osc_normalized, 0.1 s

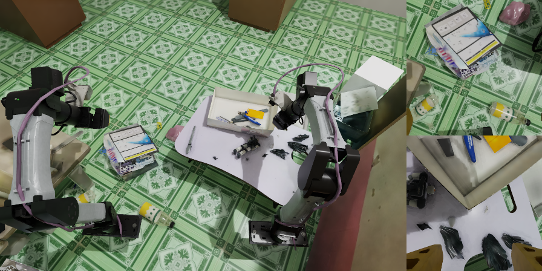R 398 -332 183, 33 10 -94, 68 -71 16, 50. L 274 351 310, 45 -2 -89, -2 -100 1, 94. Camera -127 -47 896, 52 3 -85, 5 -100 -1

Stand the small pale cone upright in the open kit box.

[-0.082, -0.025, -0.103, 0.058, 0.012, -0.086, -0.07, 0.000, 0.000, 0.000, 0.000, 0.000, 0.000, -1.00]
